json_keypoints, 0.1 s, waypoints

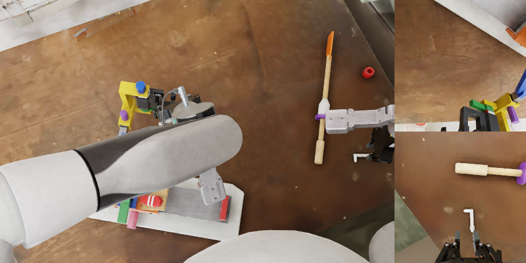R 179 -440 84, -6 5 -100, 84 -53 -8, 20. L 434 -83 181, 52 -3 -85, 8 100 1, 56. Camera 154 5 979, 25 -12 -96, -44 -90 0
{"right": {"points": [187.0, -447.0, 203.5, 162.5, -429.9, 85.6, 196.2, -451.0, 82.2]}, "left": {"points": [371.2, -79.9, 283.5, 436.6, -45.2, 181.6, 430.7, -121.3, 180.5]}}

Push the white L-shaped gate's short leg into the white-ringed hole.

{"right": {"points": [184.4, -449.2, 194.7, 159.3, -432.6, 76.9, 193.0, -453.5, 73.5]}, "left": {"points": [369.5, -77.8, 284.6, 435.0, -42.5, 182.9, 428.8, -118.7, 181.3]}}
